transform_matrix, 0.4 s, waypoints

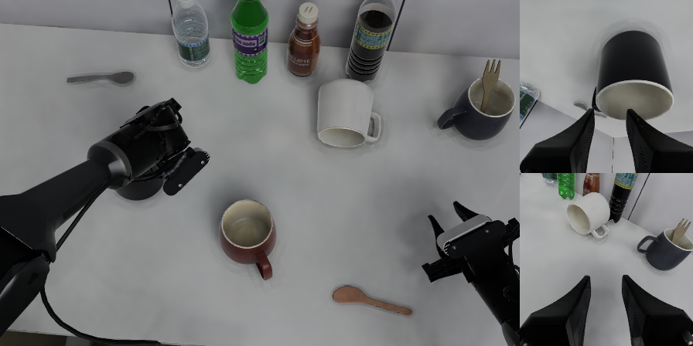R 338 -272 105, 82 34 -46, 49 -83 25, 35. L 420 211 109, 37 37 -86, -80 60 -8, 35. Camera 21 -24 948, 39 4 -92, 10 -100 0
right matrix: 0.300 0.495 0.816 0.338 0.434 -0.832 0.345 -0.272 0.849 0.251 -0.465 0.105; gripper: 0.035
left matrix: -0.481 -0.796 0.366 0.420 -0.712 0.599 0.366 0.211 -0.511 -0.085 -0.856 0.109; gripper: 0.035

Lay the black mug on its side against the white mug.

right matrix: 0.363 0.758 0.542 0.238 0.525 -0.647 0.554 -0.255 0.770 0.083 -0.632 0.057; gripper: 0.036
left matrix: -0.524 -0.749 0.405 0.434 -0.630 0.661 0.408 0.207 -0.574 -0.042 -0.818 0.073; gripper: 0.036
